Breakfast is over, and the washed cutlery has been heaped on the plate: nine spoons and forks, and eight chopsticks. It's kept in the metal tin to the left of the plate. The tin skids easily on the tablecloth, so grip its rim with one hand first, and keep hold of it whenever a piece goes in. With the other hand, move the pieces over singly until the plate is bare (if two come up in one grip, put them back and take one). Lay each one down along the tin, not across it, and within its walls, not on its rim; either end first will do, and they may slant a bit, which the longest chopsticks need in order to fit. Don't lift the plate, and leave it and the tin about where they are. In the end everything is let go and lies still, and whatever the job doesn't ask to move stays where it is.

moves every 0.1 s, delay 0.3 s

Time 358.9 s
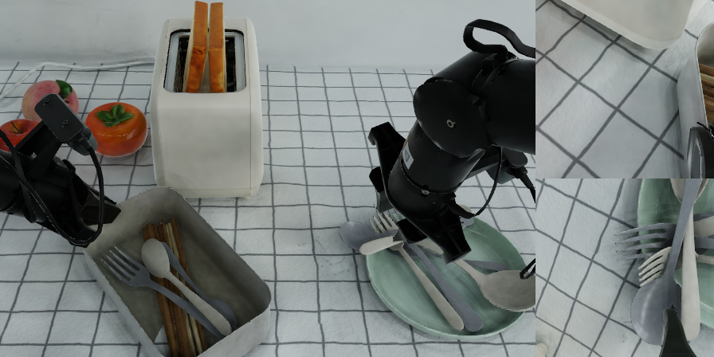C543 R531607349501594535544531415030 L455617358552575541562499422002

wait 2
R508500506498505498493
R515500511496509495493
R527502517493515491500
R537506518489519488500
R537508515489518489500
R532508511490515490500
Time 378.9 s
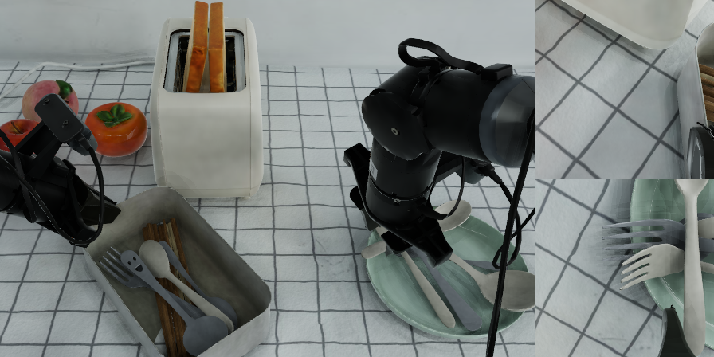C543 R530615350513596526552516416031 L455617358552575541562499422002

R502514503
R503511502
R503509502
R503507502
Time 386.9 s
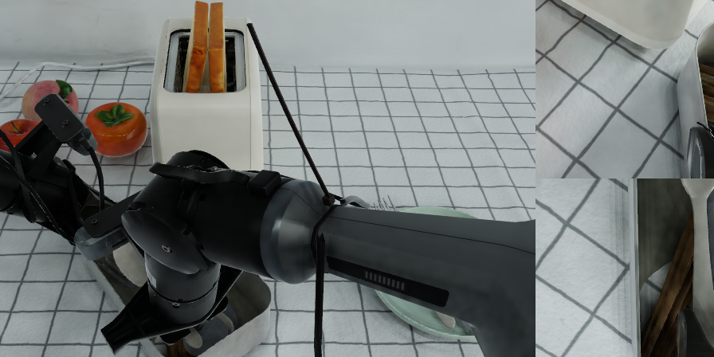C543 R476619324488596526578492562023 L455617358552575541562499422002

R500505500
R500505500
R500505500
R500504500
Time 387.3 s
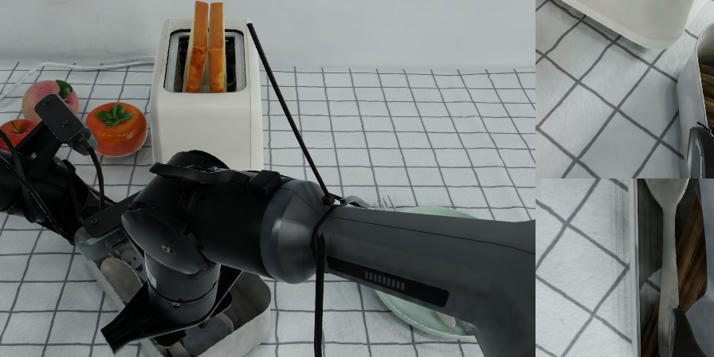C543 R476619324488596526578492562023 L455617358552575541562499422002

R500502500
hold
hold
hold
hold
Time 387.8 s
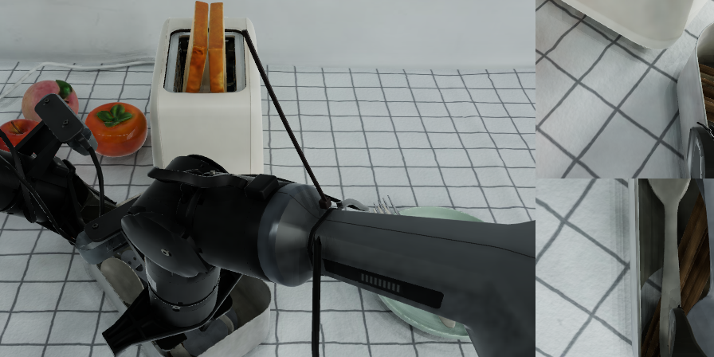C543 R477620324489596526578492563023 L455617358552575541562499422002

R500487501502500501500
R500473500503500502500
R507457502505501504493
R515444503506501505493
R540458510509504501500
R563479517511507497500
R579497524512510495500
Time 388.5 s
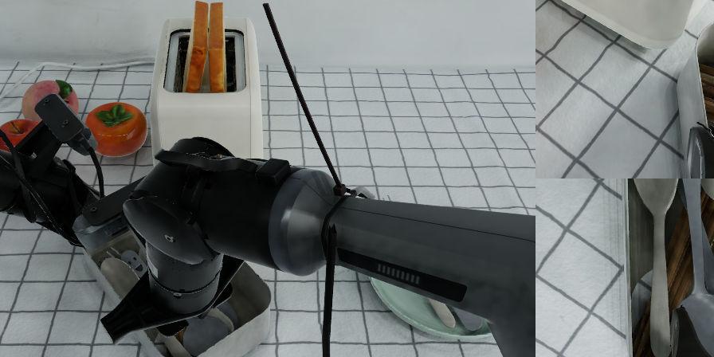C543 R477610325485594531578492562017 L455617358552575541562499422002

R583504528512510495500
R582504528514510496500
R580504527515510496500
R576504525515509496500
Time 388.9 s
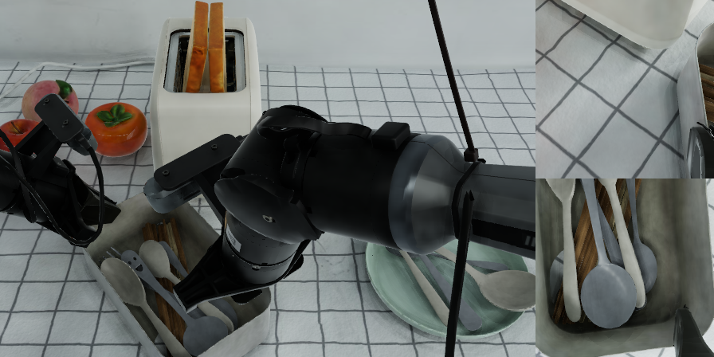C543 R500606331493590542582481554017 L455617358552575541562499422002

R573505524515509496500
R558503519512507497500
R545502515510506498500
R525499509506503499500
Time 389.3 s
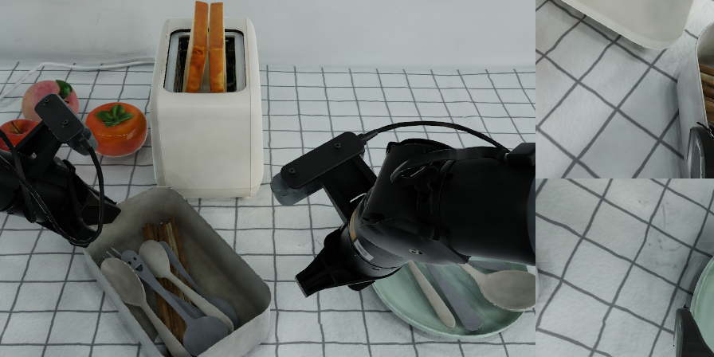C543 R526608339503583556586469541017 L455617358552575541562499422002

R512497504503502500500
R504496501
R502497499
R502497499
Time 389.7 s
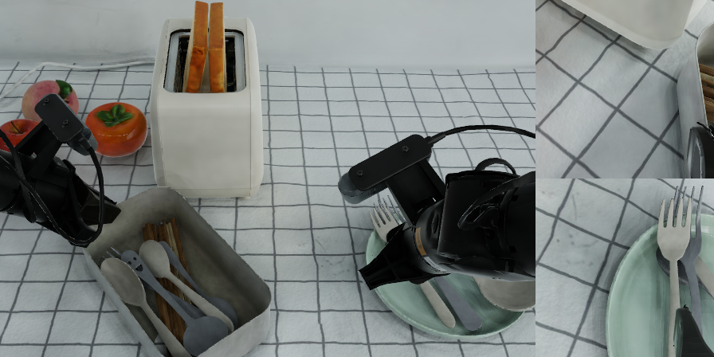C543 R536610343508578562587464534017 L455617358552575541562499422002

R503497499
R502497499
R502497499
R503497499
R503497499
R503497499
R503498499
R502498499
R502498499
R502499499
R502499499
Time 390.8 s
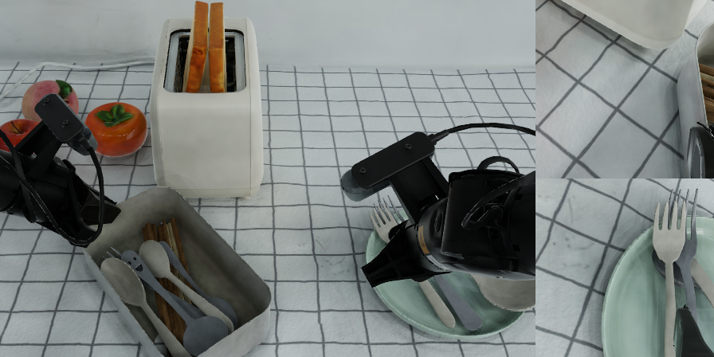C543 R536609343508578563587464534017 L455617358552575541562499422002

R502499499
R502499499
R502499499
R502499499
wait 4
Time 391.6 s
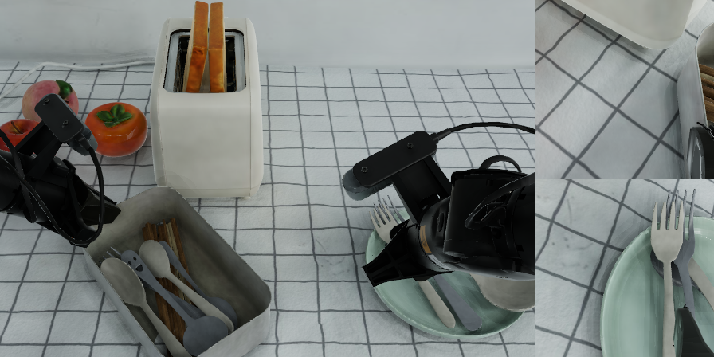C543 R536609343508578563587464534017 L455617358552575541562499422002

R501512502
R501522505
R500525505
R500526506
R499522505
R499520505
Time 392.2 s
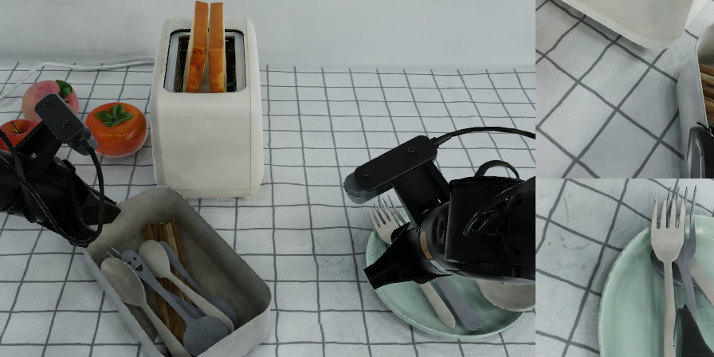C543 R537612344508577563587464533017 L455617358552575541562499422002

R499517504
R500513503
R500511503
R500511504
